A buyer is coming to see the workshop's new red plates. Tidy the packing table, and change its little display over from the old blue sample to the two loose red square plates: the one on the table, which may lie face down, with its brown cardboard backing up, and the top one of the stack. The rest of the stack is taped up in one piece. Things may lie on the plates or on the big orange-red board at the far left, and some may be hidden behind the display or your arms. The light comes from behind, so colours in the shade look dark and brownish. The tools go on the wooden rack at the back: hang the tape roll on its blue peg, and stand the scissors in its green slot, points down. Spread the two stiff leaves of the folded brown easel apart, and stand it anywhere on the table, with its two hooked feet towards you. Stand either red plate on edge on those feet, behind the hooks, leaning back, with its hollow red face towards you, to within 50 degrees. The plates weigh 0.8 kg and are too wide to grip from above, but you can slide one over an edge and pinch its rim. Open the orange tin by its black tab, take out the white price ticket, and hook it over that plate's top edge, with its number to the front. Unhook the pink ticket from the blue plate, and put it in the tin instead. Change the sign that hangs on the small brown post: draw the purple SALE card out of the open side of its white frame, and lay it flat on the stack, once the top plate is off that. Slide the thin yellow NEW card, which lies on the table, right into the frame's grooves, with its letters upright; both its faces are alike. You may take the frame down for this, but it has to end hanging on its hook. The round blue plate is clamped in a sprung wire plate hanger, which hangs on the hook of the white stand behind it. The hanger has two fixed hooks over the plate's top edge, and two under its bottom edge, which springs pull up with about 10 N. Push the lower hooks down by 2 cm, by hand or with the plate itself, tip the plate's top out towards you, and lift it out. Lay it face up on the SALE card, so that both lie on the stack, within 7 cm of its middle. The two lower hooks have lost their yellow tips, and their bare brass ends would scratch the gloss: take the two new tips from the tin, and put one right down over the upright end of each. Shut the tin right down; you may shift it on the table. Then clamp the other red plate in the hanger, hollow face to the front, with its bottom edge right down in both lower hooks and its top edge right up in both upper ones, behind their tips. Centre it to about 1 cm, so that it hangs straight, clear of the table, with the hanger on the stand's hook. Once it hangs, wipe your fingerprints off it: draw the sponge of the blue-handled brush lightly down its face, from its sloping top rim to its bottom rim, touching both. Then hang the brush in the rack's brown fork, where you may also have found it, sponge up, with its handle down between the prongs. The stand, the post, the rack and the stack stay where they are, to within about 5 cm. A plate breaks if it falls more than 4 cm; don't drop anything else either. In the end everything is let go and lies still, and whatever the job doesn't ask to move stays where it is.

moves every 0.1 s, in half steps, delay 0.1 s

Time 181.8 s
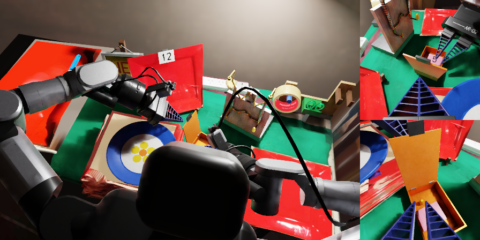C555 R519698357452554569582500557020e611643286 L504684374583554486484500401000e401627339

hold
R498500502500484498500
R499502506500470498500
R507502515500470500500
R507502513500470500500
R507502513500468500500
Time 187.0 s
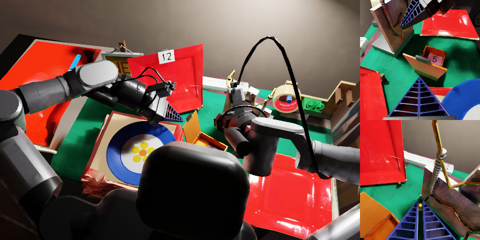C555 R539680381489558581598496517010e604628296 L504684374583554486484500401000e401627339

hold
hold
R499500504504502501492
R498500509507502503492
R495502507509500502492
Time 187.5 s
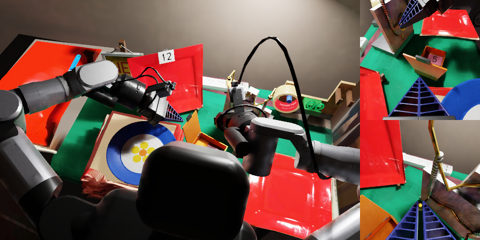C555 R540680382489556582599496515010e604629296 L504684374583554486484500401000e401627339

R496502509509498504492
R495508503
R500510500
R498510498
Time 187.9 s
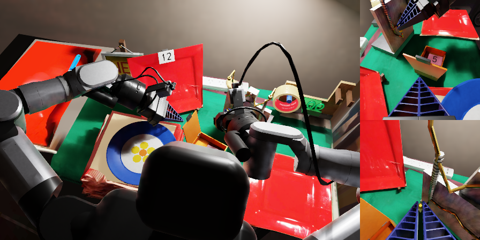C555 R539680383488552584599497515010e604631296 L504684374583554486484500401000e401627339

R498512498
R497508497
R498508498
R498510498
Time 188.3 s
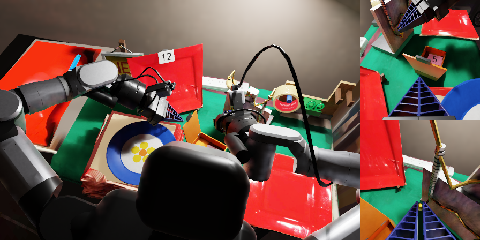C555 R539682383488552584599497515010e605632296 L504684374583554486484500401000e401627339

R498510498
R498510498
R498510498
R498508498
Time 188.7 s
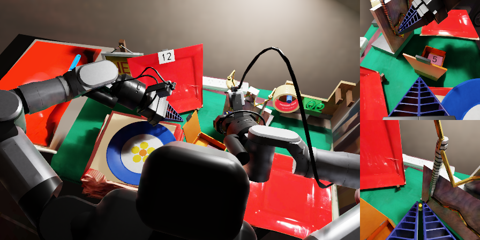C555 R539684383488552584599497515010e605633296 L504684374583554486484500401000e401627339

R498504498
hold
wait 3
R498500498500500500514 L526494486501500504500
R498500500500500500512 L549486471
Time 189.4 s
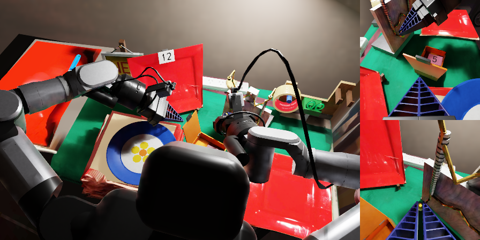C555 R539685383488552584599498516011e605634296 L505684374583554487484500401000e402627339

R500498500500500500508 L541486473
R504488472501494504500 L537496473501500506500
R508476445500488510500 L549498469502500510500
R508482453500490508500 L542494468503504505500
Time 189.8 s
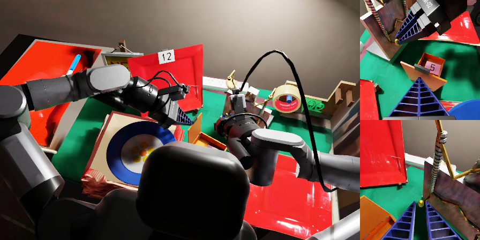C555 R539683379484552584598500518020e607633292 L514683369581558487485499401000e406624340

R506504460501488514500 L539508471504502507500
R506524452499480525500 L548520467503500512500
R511522465498486517500 L539514471502502510500
R510520469498490517500 L532524477502502510500
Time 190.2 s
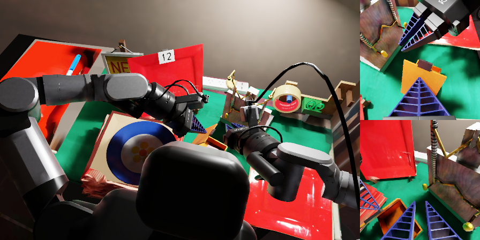C555 R541684370469549582595512529020e613631276 L523684362577563488484500401000e413620343

R502520461500484527500 L538538475503500512500e543498517
R510522469498490519500 L529530475502502508500e530506514
R509520474494494520500 L524534480501502506500
R501514467494492530500 L525552484502498510500
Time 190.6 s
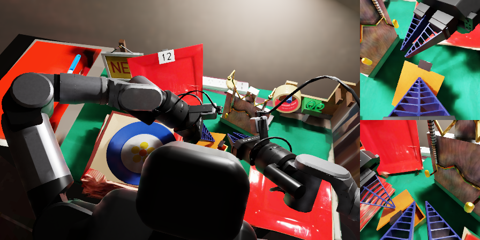C555 R541687364454544578589527537020e616630264 L529691358573568488484500401000e421619345

R509516465494494536500 L517552484503500512500
R509516465494496536500 L508540492502502508500e521518512
R513512464494502536500 L505534497501500506500e511526514
R516506460492506541500 L507534496499500504500
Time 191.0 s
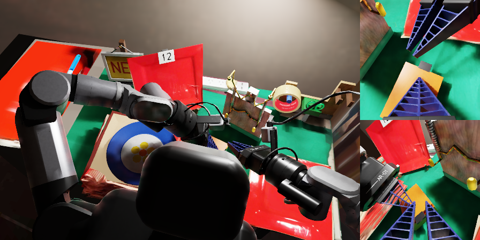C555 R540689357442534574578548540020e616635255 L532700356568573489484501401000e428619348

R528500451495514542500e494562405 L505520497
R541498446495520542500e482558387 L498514498
R546496439498524537500e469544376 L487484499
R550496438499528531500e459530376 L484454499
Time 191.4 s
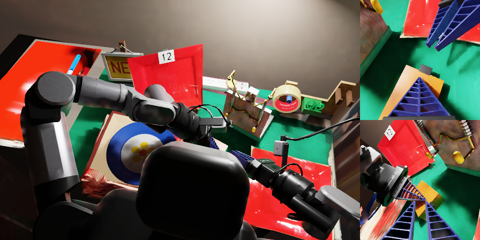C555 R544689348440521577566567533020e615645241 L534702356567573489484500401000e428621349

R536496451498522521500 L491442504500500498500e471494490
R530496450499518515500 L474454514500500492500e449512491
R533496444499520516500 L449468521499498488500
R531498446499520515500 L447476520498498490500
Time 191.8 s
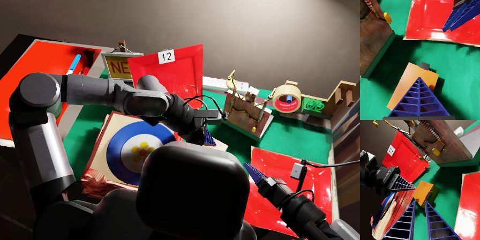C555 R551688337450513586559577523020e606648221 L529693357569571489483501401000e421621347

R529500445499520513500 L450480515498500490500
R530500438499520513500 L447480520497500488500
R532502438497522513500 L443482521497498488500
R529504436497522515500 L443482523497498488500
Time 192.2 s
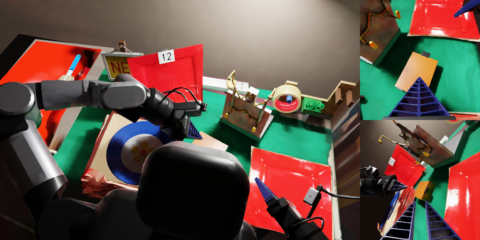C555 R557688325462509592553584514020e593644205 L518688361575565488483501401000e408625342

R526506433497520515500 L443482521497498488500
R528510432497520515500 L444482524498498490500
R526512433495522515500 L440480525498498490500
R526516433494522518500 L437478528497498488500
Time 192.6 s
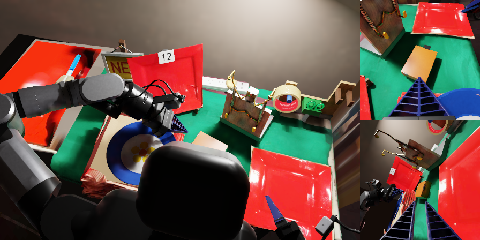C555 R563688312475506597545589506020e579637196 L506684365580559487483500401000e399628337

R522514442495518515500 L444482524497498488500
R522520442496522517500 L470490515499498494500
R521522436494526522500 L491498506
R513518458495518515500
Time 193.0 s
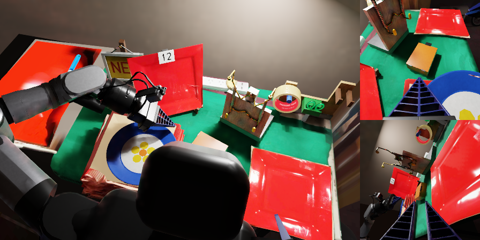C555 R567691299489507599533594497020e568631193 L498682368583554486484500401000e394629332

R514520468493520516500
R519522463494526520500
R512518473495518513500
R511520483495518513500
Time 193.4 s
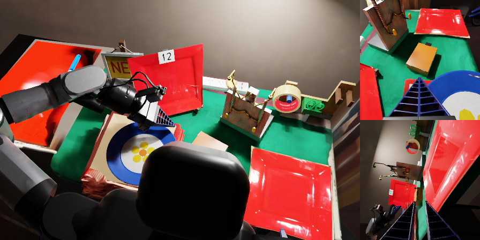C555 R570695292503510599520597490020e561629191 L498682368583554486484500401000e394629332

R515524484491526516500
R510518488492518512500
R507516494494516510500e485496499
R510520498492520512500
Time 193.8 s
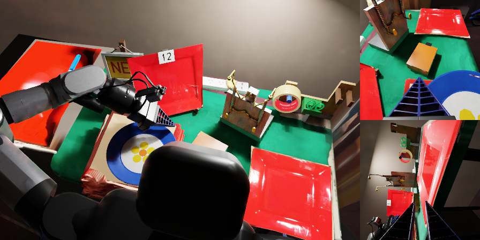C555 R572699289515516598510598483020e555628191 L498682368583554486484500401000e394629332

R510520498492520512500
R506510499495512507500
R504508499497508505500
R506510501495510505500
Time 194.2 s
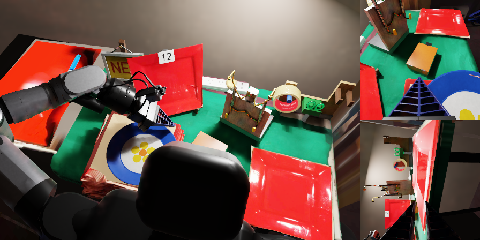C555 R573702289524521595501598478020e551628190 L498682368583554486484500401000e394629332

R506512501493512508500
R504510501495512507500
R504512501495512505500
R504510501495508505500
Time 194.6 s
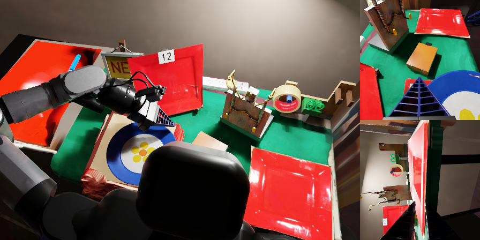C555 R574704289530526592494597475020e548628190 L498682368583554487484500401000e394629332

R502504502
hold
hold
hold
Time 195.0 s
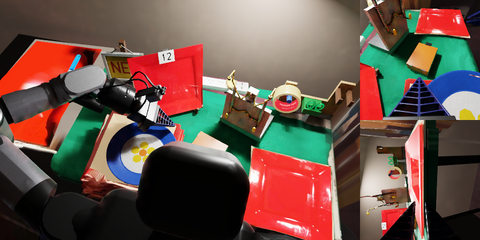C555 R575705289532528591492596473020e546629190 L498682368583554487484500401000e394629332

R506504507500500500493
R510506516500500500493
R509504521
R507504521
R509504521
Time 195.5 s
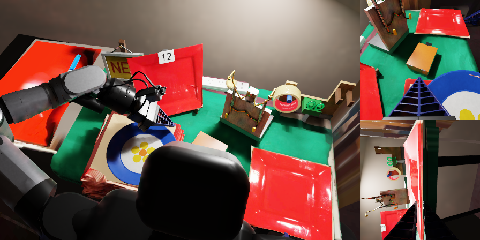C555 R576706292532528590492596473014e547632189 L498682368583554487484500401000e394629332

R509504521
R505502511502500498487
R501498504502500498487
R500498502502500500495
